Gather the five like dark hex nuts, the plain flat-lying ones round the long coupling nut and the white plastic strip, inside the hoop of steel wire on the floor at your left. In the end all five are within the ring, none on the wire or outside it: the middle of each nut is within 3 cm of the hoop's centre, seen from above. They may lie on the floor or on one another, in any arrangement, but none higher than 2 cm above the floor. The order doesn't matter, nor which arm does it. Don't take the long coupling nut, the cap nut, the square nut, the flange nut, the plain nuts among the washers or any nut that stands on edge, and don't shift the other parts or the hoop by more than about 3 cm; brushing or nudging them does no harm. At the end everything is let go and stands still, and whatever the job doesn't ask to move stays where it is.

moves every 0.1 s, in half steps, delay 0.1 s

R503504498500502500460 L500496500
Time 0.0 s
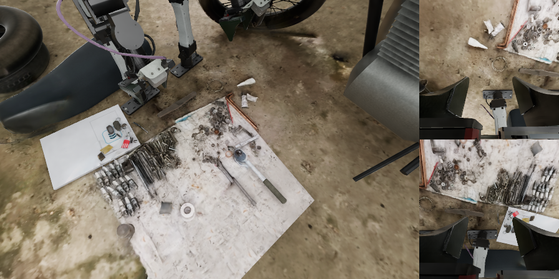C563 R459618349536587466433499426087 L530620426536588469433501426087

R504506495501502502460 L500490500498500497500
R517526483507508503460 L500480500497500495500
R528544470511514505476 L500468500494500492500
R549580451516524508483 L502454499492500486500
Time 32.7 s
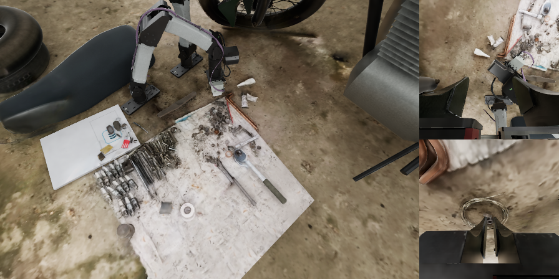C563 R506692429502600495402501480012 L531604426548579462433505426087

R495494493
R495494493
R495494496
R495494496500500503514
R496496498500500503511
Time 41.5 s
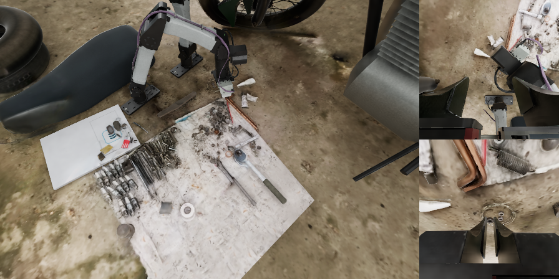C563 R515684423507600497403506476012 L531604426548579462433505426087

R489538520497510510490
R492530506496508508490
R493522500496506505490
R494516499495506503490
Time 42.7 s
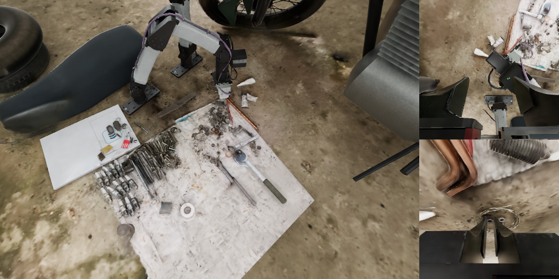C563 R513692425500600496402499480012 L531604426548579462433505426087

hold
hold
hold
hold
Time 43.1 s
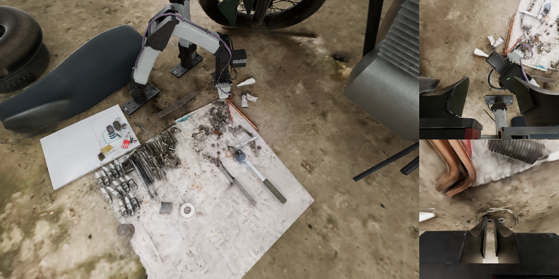C563 R513692425500600495402499480012 L531604426548579462433505426087

R500498500500500500514
R500498500500500500509
R504482502499500496507
R508466501501500492500
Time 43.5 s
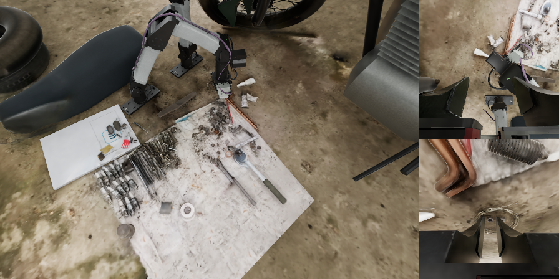C563 R513692425500600495402499480022 L531604426548579462433505426087

R513446501502500486500
R517426500502502479500
R530414484503506476500
R539412468503512476500
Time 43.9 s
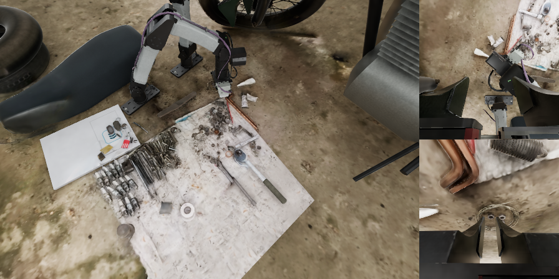C563 R515687425505600495402504480021 L531604426548579462433505426087

R555432422503524483508
R571446382502536489508
R573458336501546494506
R559484316501550504500
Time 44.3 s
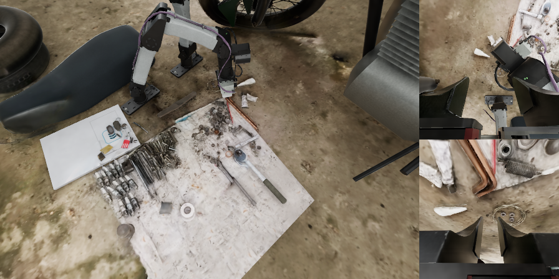C563 R526678410516599494401515496028 L531604426548579462433505426087

R529504308502550510500
R510504307504550512500
R486498307504550509500
R473494306503550508500
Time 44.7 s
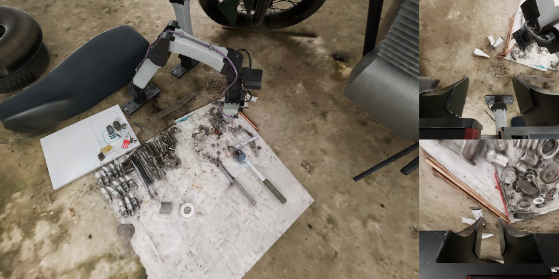C563 R532679377512599491404513524028 L531604426548579462433505426087

R442504313504550509500
R424516319505550511500
R409526344509546513500
R409530361508542511500
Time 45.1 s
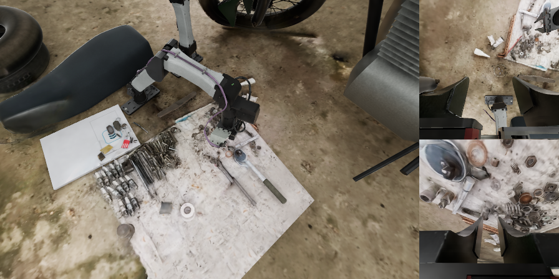C563 R523682346506599490414510551028 L531604426548579462433505426087

R424530399508532511500
R439528431509524509500
R461528462509514509500
R474526484509508509500
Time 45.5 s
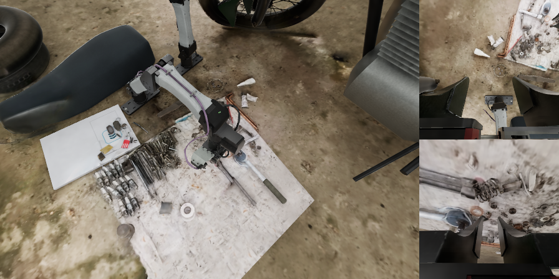C563 R512687331500600492423505564028 L531604426548579462433505426087

R486524498509504509500
R488520501507502507500
R491512501506502505500
R490508500506502505500
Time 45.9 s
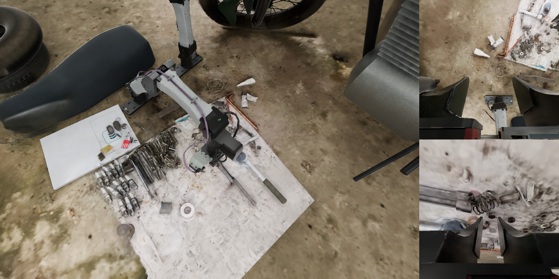C563 R511691331498600494424502565028 L531604426548579462433505426087

R491506501505502504500
R491508501506502505500
R491504501505502504500
R491504501505502504500
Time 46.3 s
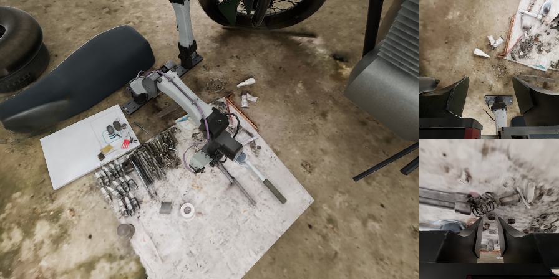C563 R511692331497600495424501565028 L531604426548579462433505426087

R493500500
R493500500
R493500500
R494500502
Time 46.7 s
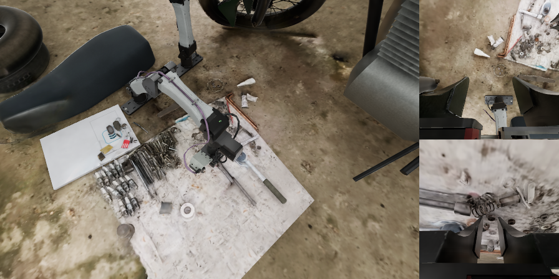C563 R511692331496600495424500565028 L531604426548579462433505426087

R494500502
R496498501
hold
hold
